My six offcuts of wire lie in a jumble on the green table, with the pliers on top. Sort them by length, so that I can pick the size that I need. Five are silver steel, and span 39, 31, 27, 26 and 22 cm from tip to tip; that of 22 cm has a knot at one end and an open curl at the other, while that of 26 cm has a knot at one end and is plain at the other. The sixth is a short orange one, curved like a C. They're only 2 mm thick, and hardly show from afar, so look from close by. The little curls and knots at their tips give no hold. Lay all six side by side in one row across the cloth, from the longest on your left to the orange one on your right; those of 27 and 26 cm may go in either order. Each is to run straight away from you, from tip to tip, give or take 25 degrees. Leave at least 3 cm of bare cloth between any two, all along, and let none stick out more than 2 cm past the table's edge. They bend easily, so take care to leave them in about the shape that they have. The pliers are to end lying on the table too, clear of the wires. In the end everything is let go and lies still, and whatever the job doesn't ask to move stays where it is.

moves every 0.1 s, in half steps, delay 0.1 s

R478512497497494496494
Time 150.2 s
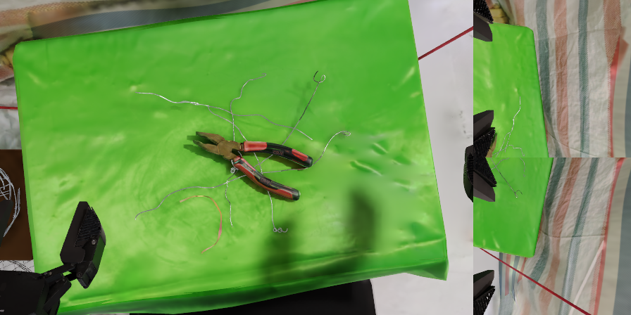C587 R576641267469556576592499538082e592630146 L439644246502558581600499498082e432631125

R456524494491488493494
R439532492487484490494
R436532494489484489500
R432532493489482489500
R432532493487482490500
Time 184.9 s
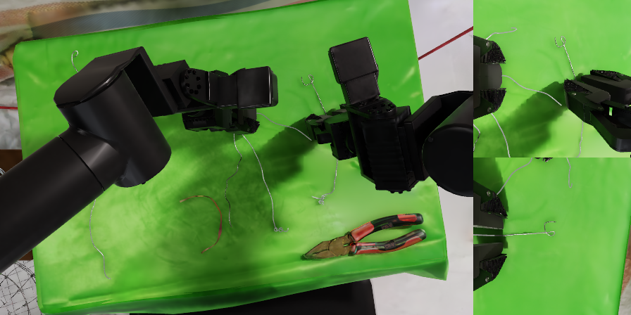C587 R536694277490595530595500531019e602577231 L504695277548588502504500400000e429600214

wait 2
R500476498 L498476500
R500452498 L498450500
R501428494500494500500 L503432504
R502418486500488502500 L507426507
R505428480502482502500 L505454505
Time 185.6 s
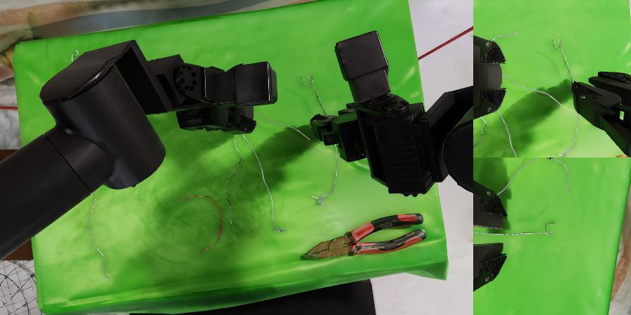C587 R537684275490595529594500533019e605573230 L503687277547588502504499400000e426597215

R505446480502482500500e533482478 L505478505
R505462480500484500500e525490481 L504494501
R502470486500486502500 L506494501
R501482494500492500500 L506494501
R501484496502494500500 L506494501
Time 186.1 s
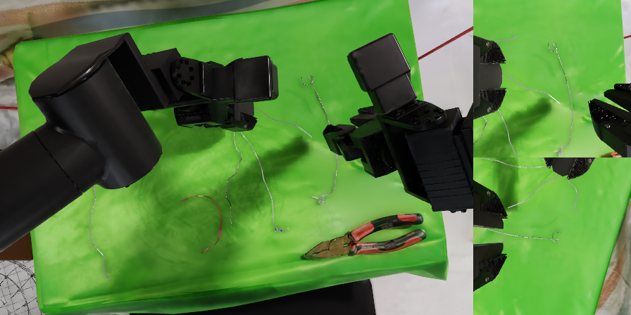C587 R539673270486595527589500546019e612567225 L503684277547588502504500400000e424595215

R501484492500492500500 L506494501
R501484492500494500500 L504496501
R501486496502496500500 L502496500
R501488496500496500500 L502498500
R501488496500494500500
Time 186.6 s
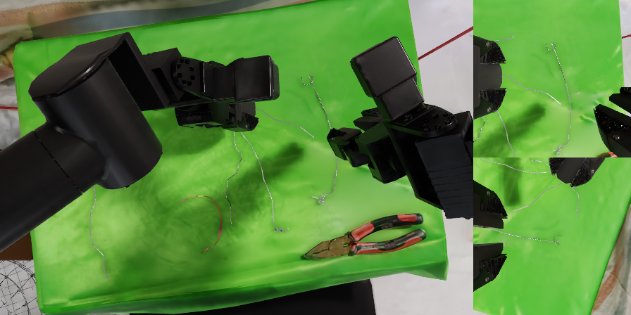C587 R539670269485595527587500550019e614565224 L503683277548588502504500400000e424594215

R501488496
R501490496500496502500
R500494498
hold
hold
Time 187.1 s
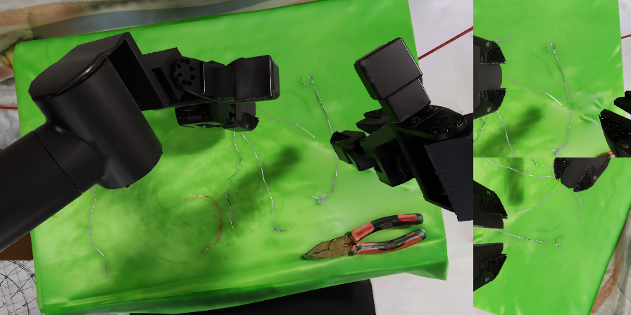C587 R540668268483595526585501553019e615564223 L504683277548588502504500400000e424595215

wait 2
L488500498500486500500
L476500497500472500500
L469504492500466500500
L469504488498464500500
L472504486498464498500
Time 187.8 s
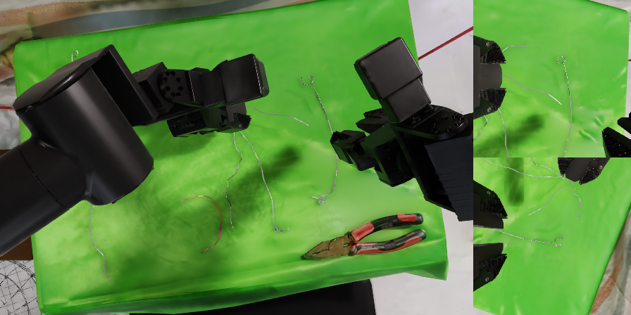C587 R540668268483595526585501553019e615564223 L499683277546588512524501403000e419596212

L469502488498462498500
L467504488498462500500
L469502488498464498500
L471504488498464498500
L467506488498462500500
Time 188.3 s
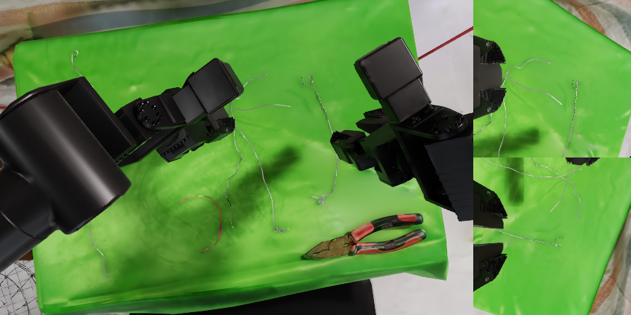C587 R540668268483595526585501553019e615564223 L491682276540588527555501416000e414604204

L471504488498462498500
L469504488498462498500
R487506494502490500500 L467504488498462498500
R476510487504482502500 L472504486498464498500
R467514478501476504500 L476504487498464498500
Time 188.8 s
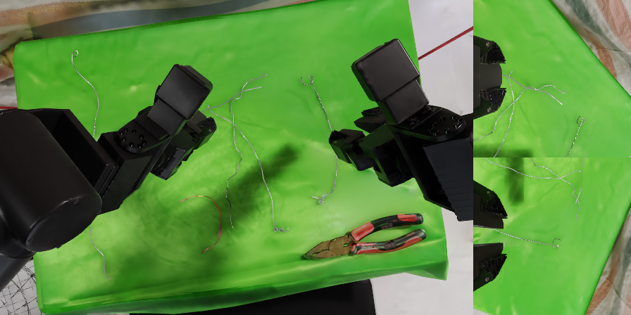C587 R538668268481595527582500557019e614565223 L481682275528588539580501440000e414614194

R467516476501474504500 L474504486498464498500
R467516476501474504500 L474506486498462498500
R467516472501474506500 L472506486498462498500
R467516474501472506500 L476506487499462496500
R465518473501472504500 L473504488498462498500
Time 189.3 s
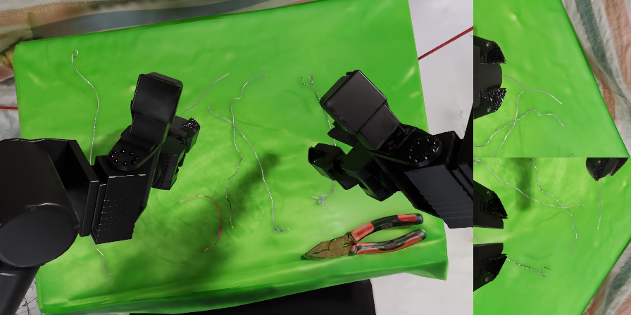C587 R529671263470592524567502575019e613566225 L473682273514588546595501470000e419624184

R465516473501474504500 L474506486498464498500e513522465
R465516471501474504500e491520505 L474504486498464498500e513520465
R467516474501474504500e491520505 L469506488498462500500
R463516473501474506500 L473506488500462498500
R465514477503474506500 L477508487500462498500
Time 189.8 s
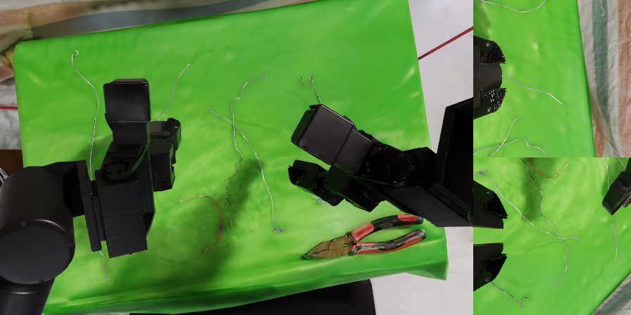C587 R521674258461590518546502589019e610569227 L465682271498588548600500504000e424630176

R465516475501474504500 L476510487498462500500
R469516474501474504500 L481512489498464500500
R471514478501474506500 L481512491500464498500
R478514481501476504500 L479524489500472498500
R482512486501478504500 L477532489498484500500
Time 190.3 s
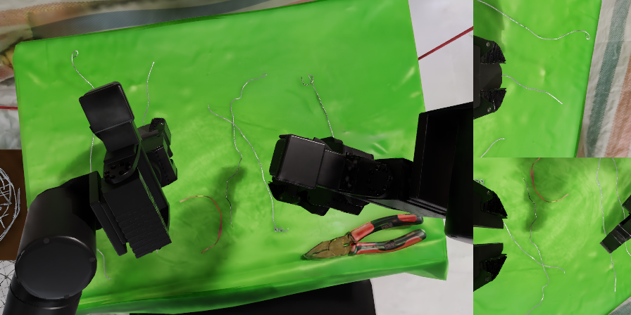C587 R512677253453588510523501597019e607570229 L459684269483587546593499536000e431634170

R487510488502484502500 L481528489498490500500e487498490
R491510491500492500500 L491524495e484496496
R489508491e496514501 L497526496
R491506493500498502500e498514500 L498522498
R493504495 L496516498
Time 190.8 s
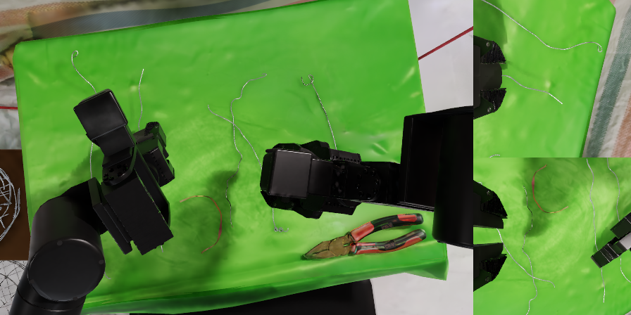C587 R509678251451587507513500599019e605572230 L457690268481588544591499542000e430634168

R495504495 L497516496
R495506493500498500500 L497516496
R493506493 L497518496
R495506493 L499516496
R497506496 L499512496
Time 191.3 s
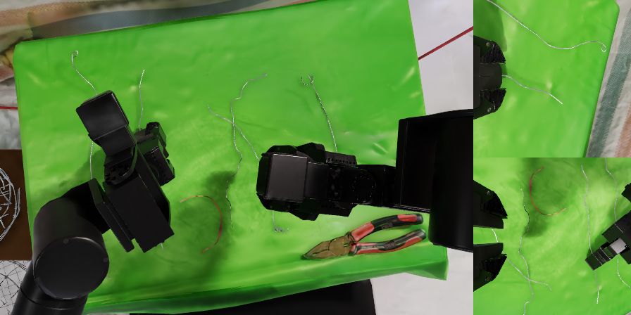C587 R508679250450587506512500599019e605573230 L456693269481588544591499542000e430634168

R498504498 L499508496e490496501
L499506496e490496501
L498502498
hold
hold
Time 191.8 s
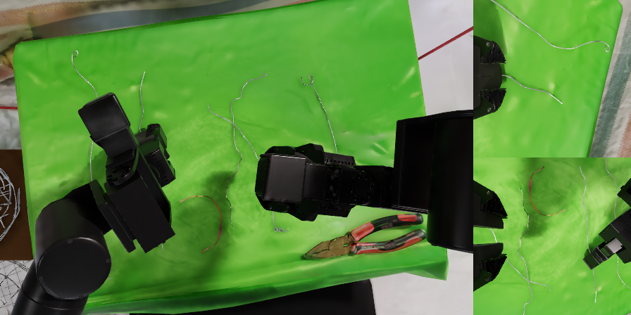C587 R508679250450587506512500599019e605573230 L456695268481588544591499542000e429634168

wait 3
L500500500500500502520
L500500500500500502520
L500500500500500500517
L500500500500500500507
hold
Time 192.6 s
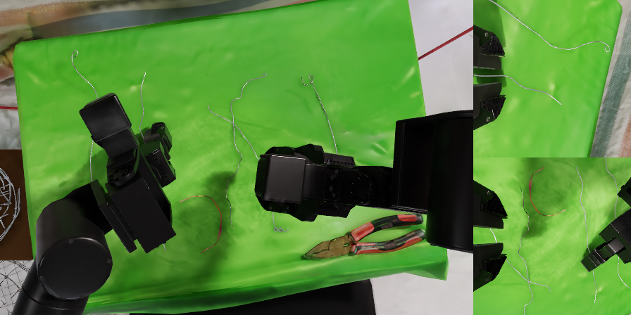C587 R508679250450587506512500599019e605573230 L456695268480588544591500542018e429634168

hold
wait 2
L498472500
L498444500
R479504493498498498500 L489428507502508498500
R459508487 L477428509502514498500
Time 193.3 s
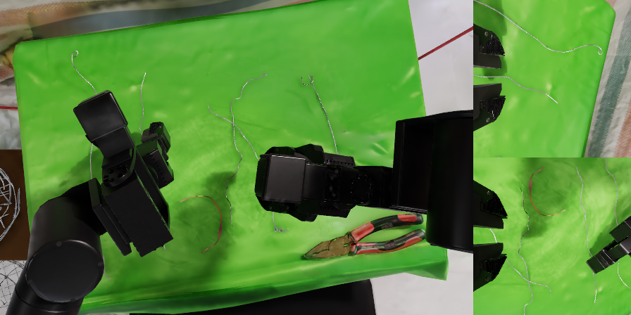C587 R507680249451587506512500599019e604573231 L456688267481588543591500540019e428633169

R465504489 L473452509502510502500
R465506491501500496500 L475462509502518502500
R451510488 L473462505500532500500
R436508482501498496500 L456452512502536500500
R442512484499500494500 L452450514502534500500
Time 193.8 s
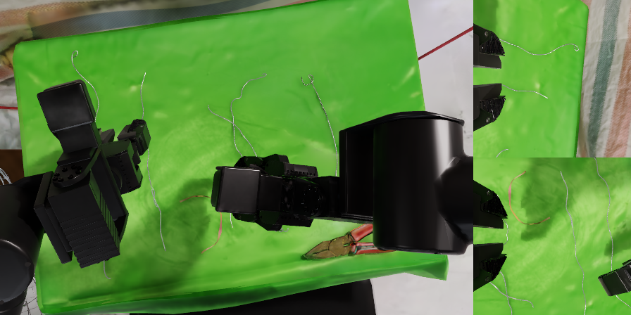C587 R496682246453588505511500599019e593576236 L450676269491588546598499521019e418628172

R463506493e467524508 L468468510502520502500
R472510494e476528501 L477478507502512502500
R473516492500502498500 L488486502500514500500
R467514490 L481484504500512500500
R478508495500500498500 L485486504500508500500
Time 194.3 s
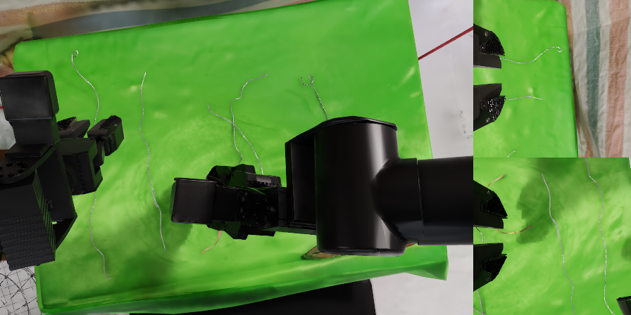C587 R486685243455589505511500599019e583581238 L444670270498588548600500504019e408621175

R490512499 L492494501e483486504
R492514501 L498498500e488490502
R496516501
R496514499
R498512498
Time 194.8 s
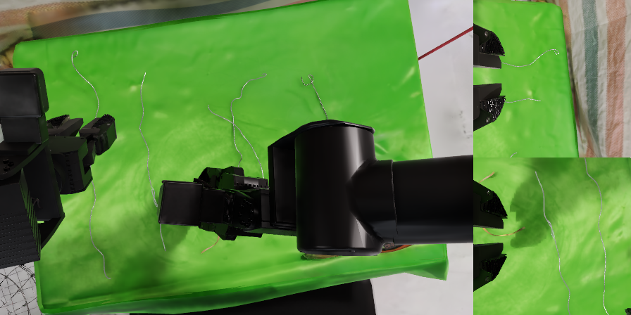C587 R483688242456590505512500599019e579584239 L442669271499588548600500501019e405619175

R496512499
R498512500
R498510500
R498506500
hold
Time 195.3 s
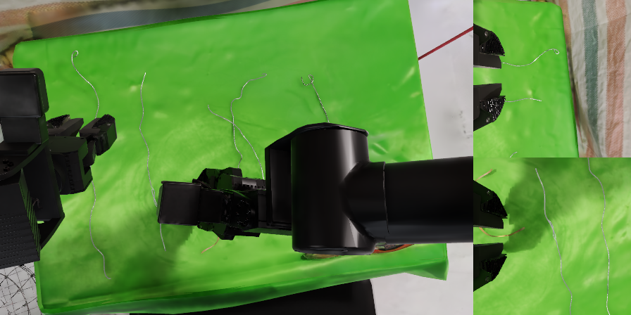C587 R482691242456590505512500599019e578586238 L443669270500588548600500501019e405619175

hold
hold
R500504500
R502510500
R502512498
R502512498
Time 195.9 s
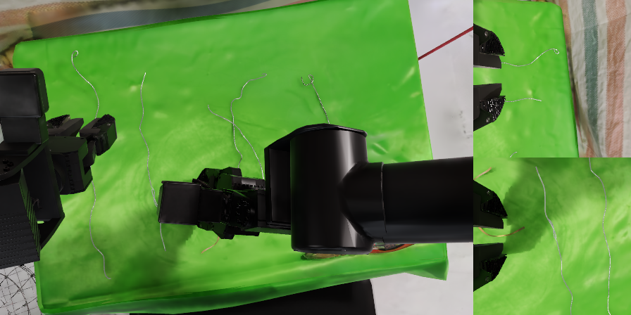C587 R482692242456590505512500599019e578586238 L443669270500588548600500501019e405619175

R500512500
R500508500
R500506500
R500506500
R500508500
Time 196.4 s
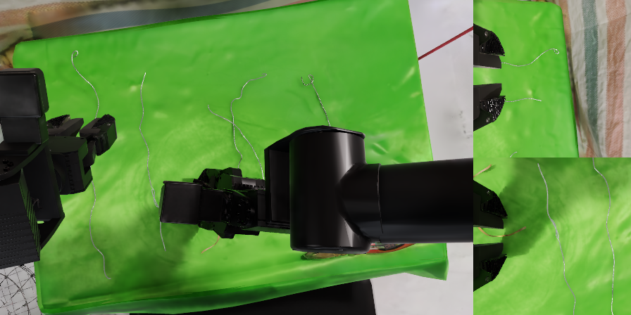C587 R482694242456590505512500599019e577587238 L443669270500588548600500501019e405619175

R500508500
R500508500
R500500500
R500500500
R500498500
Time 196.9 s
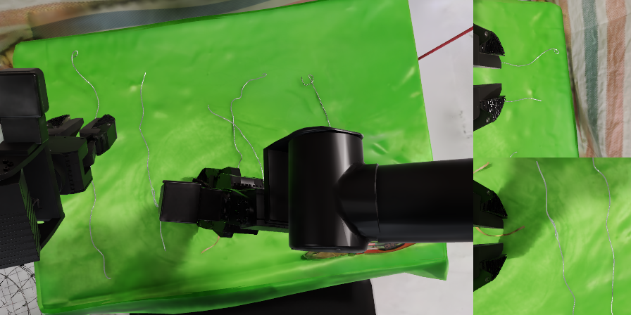C587 R482695242456589505512500599019e577588238 L443669270500588548600500501019e405619175

R502496500
hold
R502498502500500500481
R502498502500500500481
R502498502502500500487
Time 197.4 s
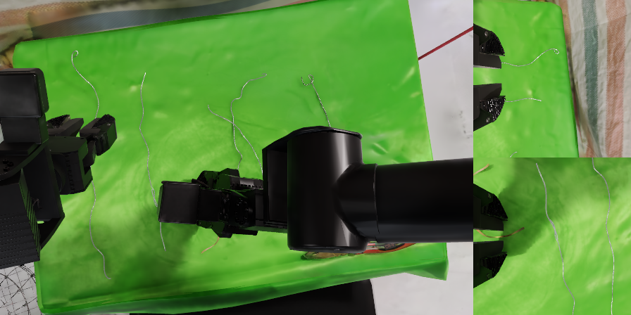C587 R482695242456590505511501599007e577588238 L443669270500588548600500501019e405619175

hold
hold
hold
R500478500
R500456500
R496440503
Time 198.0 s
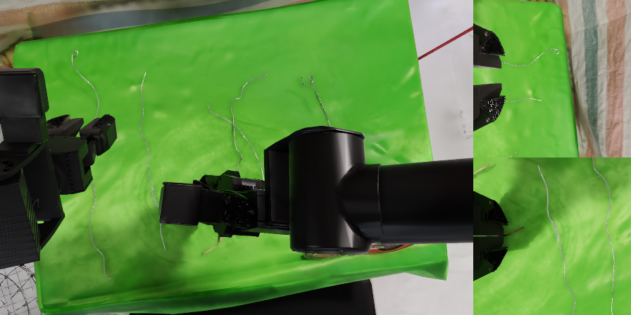C587 R483693242456590505512500599001e578587238 L443669270500588548600500501019e405619175

R496438503
R496462503
R496486503e506502497
Re504508497
hold
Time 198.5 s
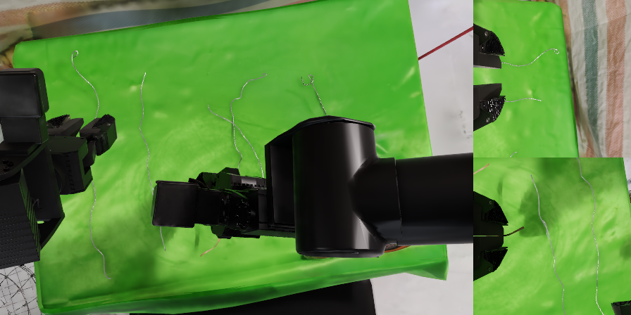C587 R482684242456590506511499599001e580582239 L443669270500588548600500501019e405619175

hold
hold
R523498511500502502499
R546500522500506502500
R562502532500508498500 L517506496498504500500
R563500530500506500499 L535510492498506500500
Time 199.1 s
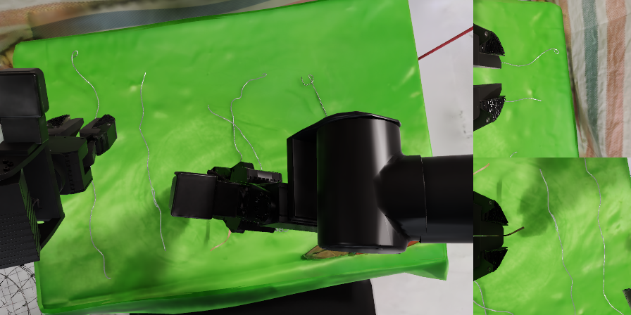C587 R488684245456589506514500599001e586582237 L443669270500588548600500501019e406619175

R564498535500506500500 L550514488498508500500
R566500533500506498500 L552516485498508502500
R562498532500506500500e552500474 L552518485496508501500
R564500533500506500500e554504471 L552518485496508499500
R565502531500508500500 L552518487496508499500
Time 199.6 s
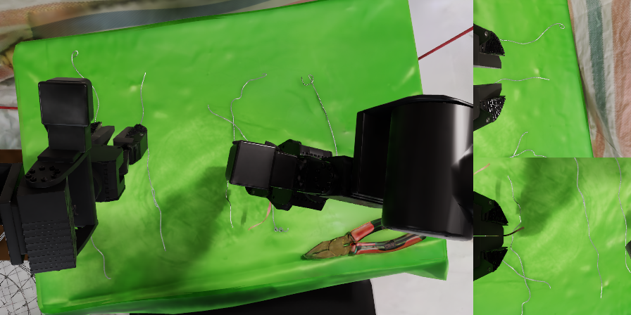C587 R505683254456589509519500598001e599579232 L455672267503589546600500494019e410622177

R561500530500508500499 L550516486498508502500
R563500530500508500500 L552516485498508502500
R564500535500506500500 L550516484496508501500
R566500537502506500500 L552518485496508499500
R568500537502508500500 L552516487498508500500
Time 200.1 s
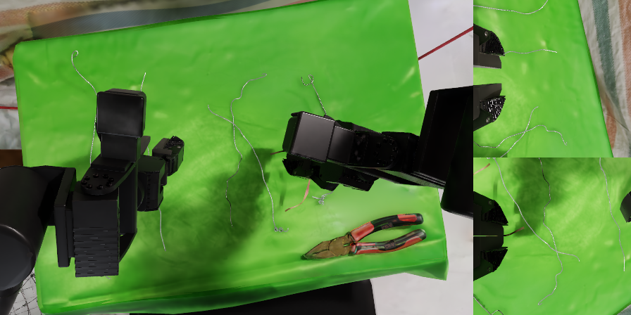C587 R521683261456589511525500597001e609577226 L467676264505590543599500488019e416624179

R568502535500508498500 L552516487498508502500e517504512
R568502537500508498500e530504472 L552518485496508501500e518502514
R566500537502508500500e530506470 L550516486496508501500
R566500535500508500500 L552516487496508499500
R566500535500508500500 L552516487498508500500
